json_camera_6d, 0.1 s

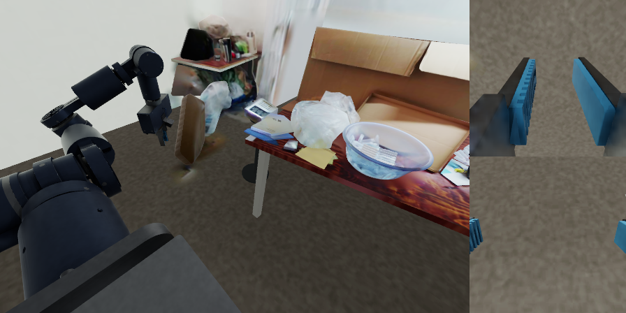R 683 542 463, 54 19 82, 67 49 -55, 92. L -279 -63 791, -1 76 64, -12 64 -76, 24. Base. Head 47 40. Camera 640, 1 -77 -64
{"right": {"position": [0.683, 0.542, 0.463], "rotation": [0.506, -0.852, -0.135, 0.674, 0.488, -0.554], "gripper": 0.092}, "left": {"position": [-0.279, -0.063, 0.791], "rotation": [0.993, 0.083, -0.089, -0.121, 0.639, -0.759], "gripper": 0.024}, "base": [0.000, 0.000, 0.000], "head": [0.819, 0.698]}

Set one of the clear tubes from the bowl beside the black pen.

{"right": {"position": [0.683, 0.542, 0.463], "rotation": [0.506, -0.852, -0.135, 0.674, 0.487, -0.555], "gripper": 0.092}, "left": {"position": [-0.279, -0.062, 0.791], "rotation": [0.993, 0.084, -0.089, -0.122, 0.639, -0.759], "gripper": 0.023}, "base": [0.010, -0.001, -0.018], "head": [0.818, 0.698]}
